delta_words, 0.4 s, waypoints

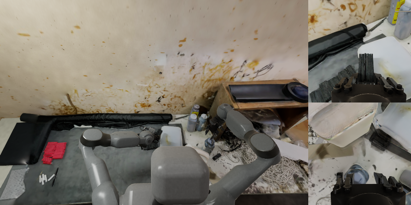R 434 1101 626, -9 99 -6, -52 0 85, 50. L 37 1169 677, 30 77 57, 88 1 -47, 36. Camera 1359, 1 75 67, 100 -1 0

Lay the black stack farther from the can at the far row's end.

R right 134 down 19 near 57 cw 1 tipleft 1 close 1 L left 136 down 73 away 13 ccw 23 close 36
